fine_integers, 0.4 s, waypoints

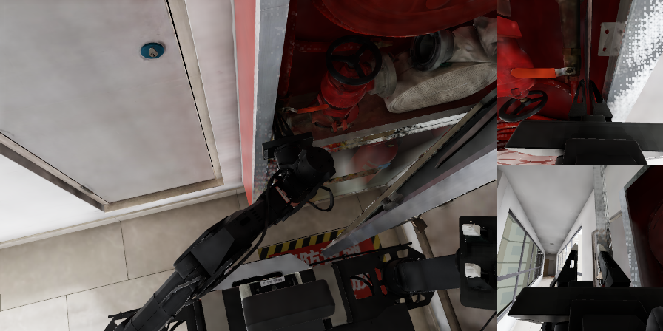R 39 -195 447, 23 57 79, 92 -39 0, 31. L 396 -100 77, 98 2 -18, -2 100 -1, 6. Camera 51 46 862, 31 -7 -95, -23 -97 0
3923,-19512,44674,-6430,-4324,-18851,3132,39597,-9963,7706,-221,17480,91,554

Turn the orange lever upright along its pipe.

3926,-19515,44671,-6430,-4320,-18848,3229,37263,-10798,7534,-200,17454,24,1510
